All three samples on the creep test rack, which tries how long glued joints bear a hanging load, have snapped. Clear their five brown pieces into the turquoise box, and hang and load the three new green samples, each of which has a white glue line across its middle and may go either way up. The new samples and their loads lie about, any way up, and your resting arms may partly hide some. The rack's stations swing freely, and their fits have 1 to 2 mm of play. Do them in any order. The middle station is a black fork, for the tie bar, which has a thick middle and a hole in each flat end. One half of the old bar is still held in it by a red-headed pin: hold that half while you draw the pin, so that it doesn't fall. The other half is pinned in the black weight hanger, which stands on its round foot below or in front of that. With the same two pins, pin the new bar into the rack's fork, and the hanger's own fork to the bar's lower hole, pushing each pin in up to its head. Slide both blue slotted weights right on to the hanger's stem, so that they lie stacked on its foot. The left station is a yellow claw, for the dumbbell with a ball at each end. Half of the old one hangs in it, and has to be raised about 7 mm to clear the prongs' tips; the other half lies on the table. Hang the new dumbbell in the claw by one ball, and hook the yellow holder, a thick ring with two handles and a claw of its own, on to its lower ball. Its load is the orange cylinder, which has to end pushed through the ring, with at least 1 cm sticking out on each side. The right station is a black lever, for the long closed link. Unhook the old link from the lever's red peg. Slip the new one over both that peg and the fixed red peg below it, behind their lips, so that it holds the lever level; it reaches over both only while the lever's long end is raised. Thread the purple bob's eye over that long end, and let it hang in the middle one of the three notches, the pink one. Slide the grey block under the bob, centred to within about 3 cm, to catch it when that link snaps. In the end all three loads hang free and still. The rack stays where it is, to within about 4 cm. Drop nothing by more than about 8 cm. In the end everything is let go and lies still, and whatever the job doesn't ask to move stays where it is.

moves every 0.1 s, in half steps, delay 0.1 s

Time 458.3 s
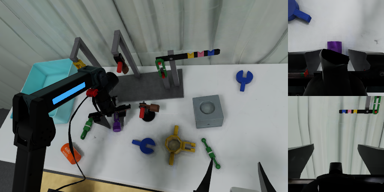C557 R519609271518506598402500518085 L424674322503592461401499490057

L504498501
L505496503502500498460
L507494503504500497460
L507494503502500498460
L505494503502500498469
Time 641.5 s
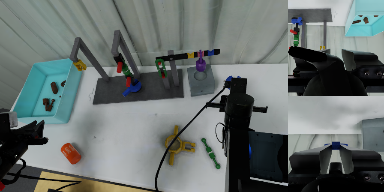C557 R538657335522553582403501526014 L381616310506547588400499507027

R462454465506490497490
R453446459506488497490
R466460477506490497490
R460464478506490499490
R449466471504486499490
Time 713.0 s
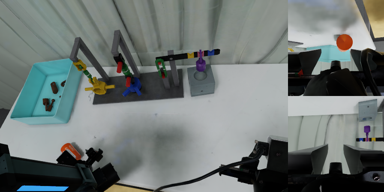C557 R536615279526547585404500529029 L392664290439550562430503429070

L487500480497494505500
L489500479497494505500
L489500479497494505500
L487498484497496507500
L488494490497498507500
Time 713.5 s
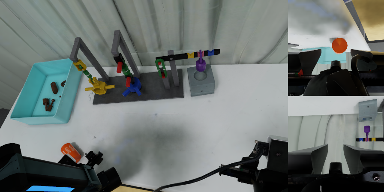C557 R536615279526547585404500529029 L391665287437551558433503426070

L489492494497500507500
L491492493497502507500
L491492495499502506500
L491492495499500506500
L493494497
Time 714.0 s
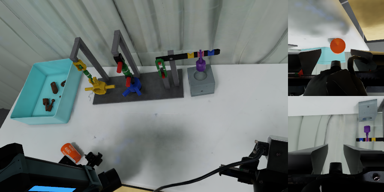C557 R536615279526547585404500529029 L391665286436551558434502425070

L496494499
L498496500
hold
hold
hold
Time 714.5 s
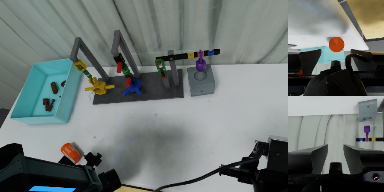C557 R536615279526547585404500529029 L390665286435550557434500425070

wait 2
L496504503
L493506507
L484514517
L479520521
L487516518
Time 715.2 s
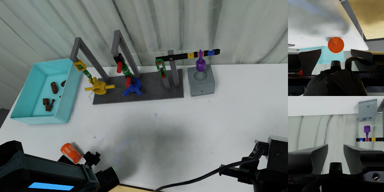C557 R536615279526547585404500529029 L388666287435550557434501424070

L491514518
L489512518500504500500
L486514516
L490512516
L496506511
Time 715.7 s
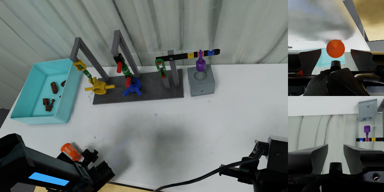C557 R536615279526547585404500529029 L384669291435550558434501425070

L496506511
L494506511
L492508511
L494506511
L495506509
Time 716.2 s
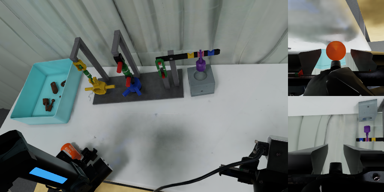C557 R536615279526547585404500529029 L382670292436550558433501425070

L499504506
hold
L500500502500500500460
L500500502500500500460
L500500502500500500460
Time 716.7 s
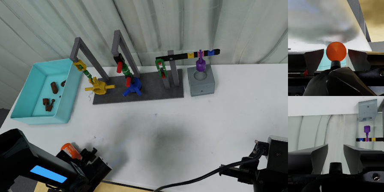C557 R536615279526547585404500529029 L382671293436550558433500426052

L500500502500500500460
L500500502500500500460
L500500502500500500460
hold
hold
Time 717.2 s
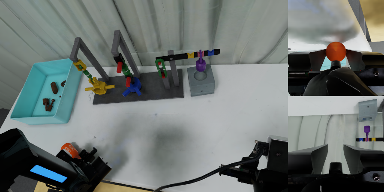C557 R536615279526547585404500529029 L382671293436550558433500426046

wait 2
L500490500
L500482500
L503470506502504498490
L504462512501508494490
L512468528504516487490
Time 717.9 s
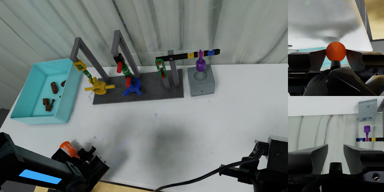C557 R536615279526547585404500529029 L382667294437550559432502426046

L522478541507524481490
L532488554509530476490
L540490563512534472490
L542492566514536470490
L545490568516538469490
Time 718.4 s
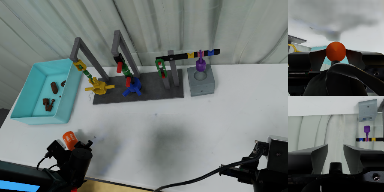C557 R536615279526547585404500529029 L386663303457555571422517439046

L545488568516538469490
L544486566516538469490
L544484566516538469490
L546484566516538471490
L546482566518538469490
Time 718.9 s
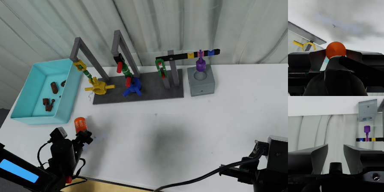C557 R536615279526547585404500529029 L392663317488555583416539462046

L546480562518538469490
L545478560518538469490
L545478560520540469490
L534482537515528480490
L529482532514524484490
